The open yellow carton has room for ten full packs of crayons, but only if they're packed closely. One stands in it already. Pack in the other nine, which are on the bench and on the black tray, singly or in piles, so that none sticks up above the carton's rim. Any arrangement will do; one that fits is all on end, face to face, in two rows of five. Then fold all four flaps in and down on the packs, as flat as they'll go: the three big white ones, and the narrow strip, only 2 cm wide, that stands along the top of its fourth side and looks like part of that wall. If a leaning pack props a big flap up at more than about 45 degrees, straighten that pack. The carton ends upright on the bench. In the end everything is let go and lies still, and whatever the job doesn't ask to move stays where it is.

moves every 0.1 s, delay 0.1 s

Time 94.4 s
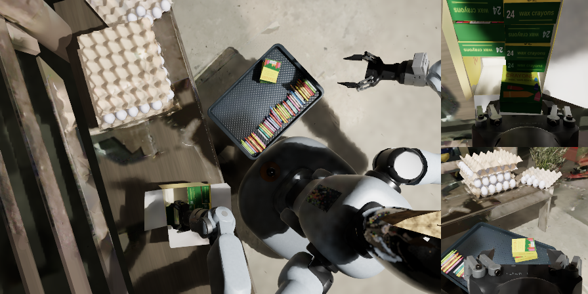C587 R605751329421558520525501597085e718714242 L456779201439579494510500400066e516649147

L506516494
L505510496
L505509496
L503505497
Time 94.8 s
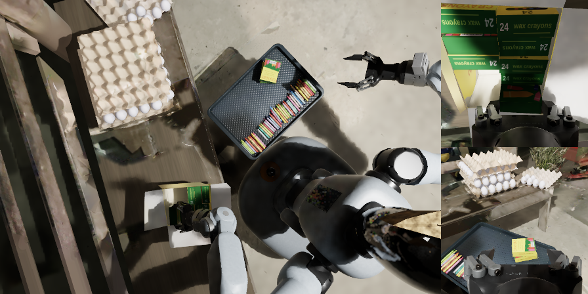C587 R605751329421558520525501597085e718714242 L458784200439579494510499400066e512651149

L502503498
L501501499
L501501499
L501501499
L501501499
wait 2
L501501499500499499514
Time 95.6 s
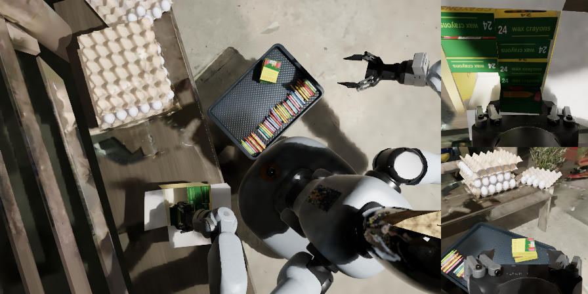C587 R605751329421558520525501597085e718714242 L458785199439579494509499400066e512652150

L501501499500499499511
L500500500500500500509
hold
hold
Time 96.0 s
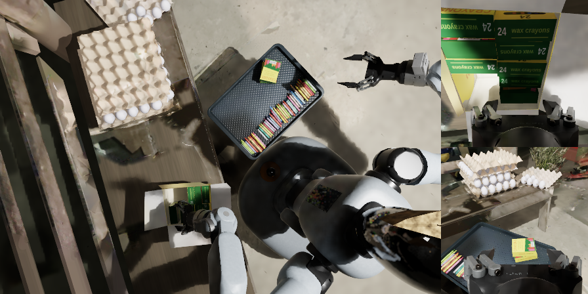C587 R605751329421558520525501597085e718714242 L459785199440580493510499401076e512652149

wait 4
L501490500
L503479501
L503468502
L503463502
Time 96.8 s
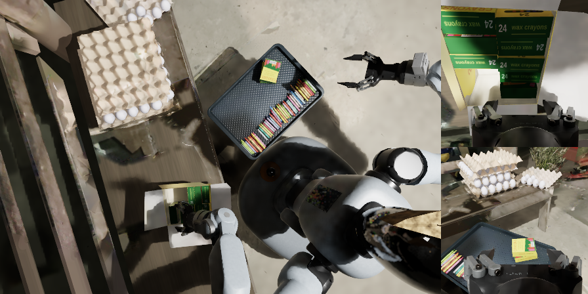C587 R605751329421558520525501597085e718714242 L459780199441580493510499401076e515650147

L501475502
L500490502
hold
hold
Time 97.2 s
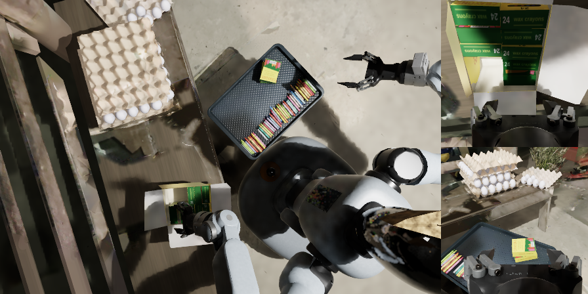C587 R605751329421558520525501597085e718714242 L460773200440580494510500401076e522647143

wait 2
L503495501500500499510
L505490504500500499510
L512489517502502495508
L520492528504503491500
L524497540508503488500
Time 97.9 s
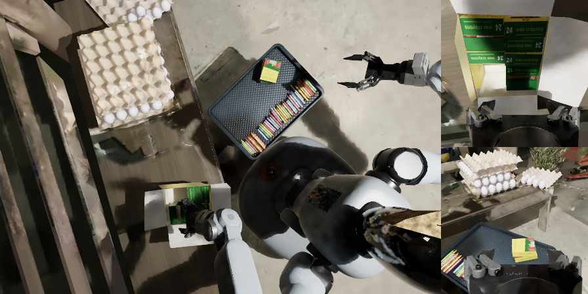C587 R605751329421558520525501597085e718714242 L465771203445584495509500400085e523646142

L529504547509504485500
L531509550510504483500
L531510551510503482500
L532511551511501482500
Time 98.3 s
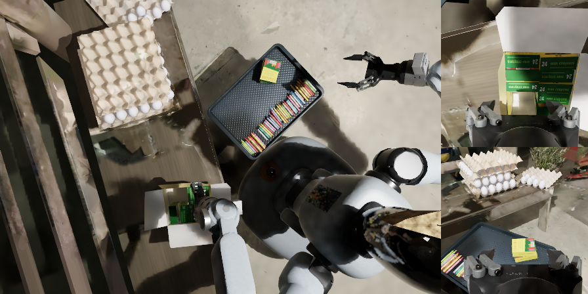C587 R605751329421558520525501597085e718714242 L478773221466594508505510401085e517650142

L531511550511500482500
L532512549511500481500
L531512550512498481500
L531512549512496481500
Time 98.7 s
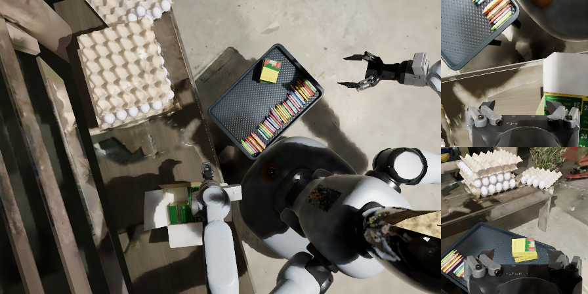C587 R605751329421558520525501597085e718714242 L492777241492597523510523403085e507656147

L532513548511496481500
L532514548511495481500
L532515548511493481500
L532516547511491480500
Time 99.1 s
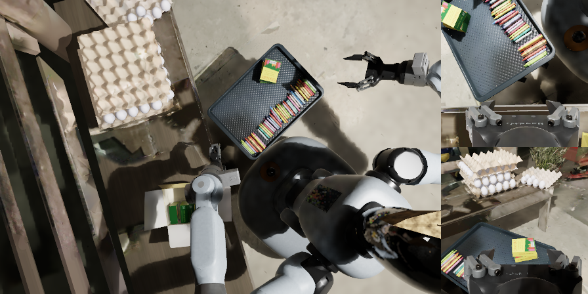C587 R605751329421558520525501597085e718714242 L506782260515591539525534409085e497666154

L532517546511491480500
L532517545510490480500
L533518546509488480500
L533518546508487481500
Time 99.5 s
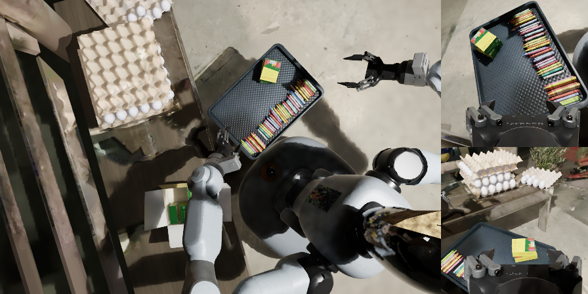C587 R605751329421558520525501597085e718714242 L519788280533576556548538421085e488679163

L533519545508486481500
L533519545507485480500
L534521544505484480500
L534520545504482481500
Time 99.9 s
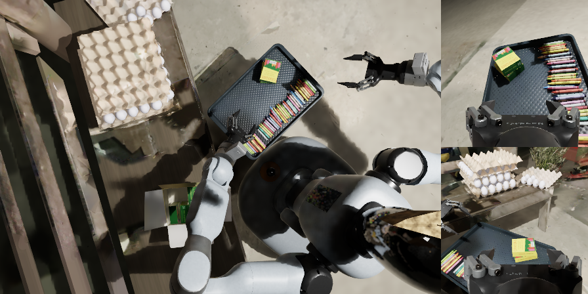C587 R605751329421558520525501597085e718714242 L531795299537559571573529438085e482696175

L534520545504481481500
L534519543503482482500
L531519541502482482500
L523513531501486487500
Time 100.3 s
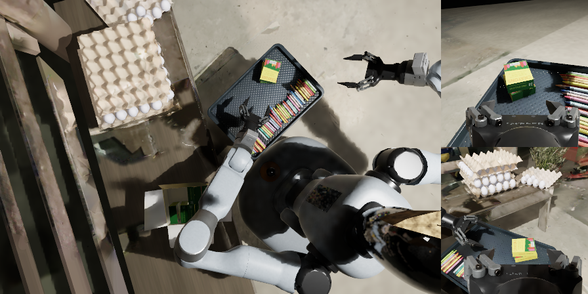C587 R605751329421558520525501597085e718714242 L544802317530546583592509462085e482714190

L516510520500491491500e510515528
L505504511501495496500e506500518
L500503504
L495502500
